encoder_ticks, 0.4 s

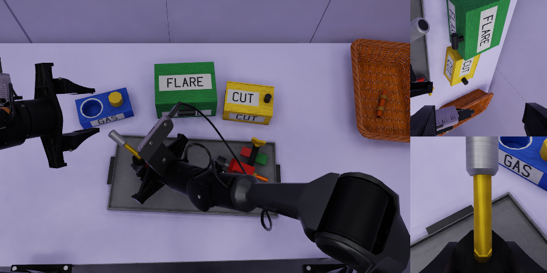R joints 60 109 -55 32 -10 -33, 258 102 108, 42 64 -64, 83 -55 0, 34. L joints -4 65 -53 -39 50 -76, 284 174 291, 47 -58 -67, 85 8 53, 63. Camera -4 -6 855, 39 -4 -92, -1 -100 4
2729,3287,1418,2408,1930,1671,34,1998,2792,1441,1599,2619,1188,63

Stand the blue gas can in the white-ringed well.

2757,3283,1423,2503,1838,1687,0,2136,2755,1533,1538,2626,1256,64
